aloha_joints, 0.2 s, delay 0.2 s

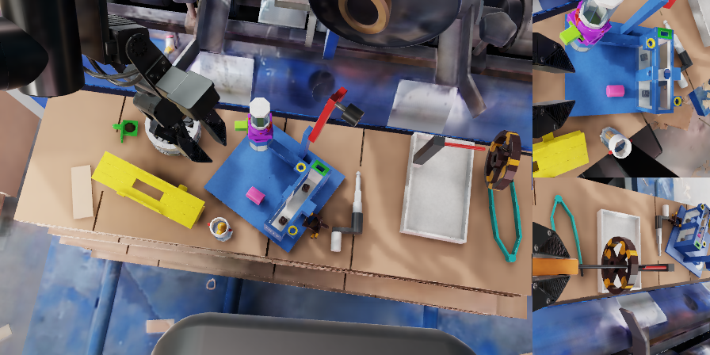R joints 96 -110 -68 -55 -47 -30 76, 422 -439 94, 1 60 -80, 100 -4 -2, 19. L joints 81 128 54 -100 30 -1 -52, 372 153 37, -22 -41 -88, -88 48 0, 32. Camera 148 24 773, 25 4 -97, 16 -99 0
[1.410, 2.227, 0.942, -1.738, 0.526, -0.020, -0.915, 0.31, 1.674, -1.913, -1.191, -0.964, -0.817, -0.517, 1.334, 0.18]

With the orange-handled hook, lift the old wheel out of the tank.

[1.410, 2.227, 0.942, -1.738, 0.526, -0.020, -0.915, 0.32, 1.670, -1.912, -1.191, -0.968, -0.817, -0.516, 1.334, 0.05]
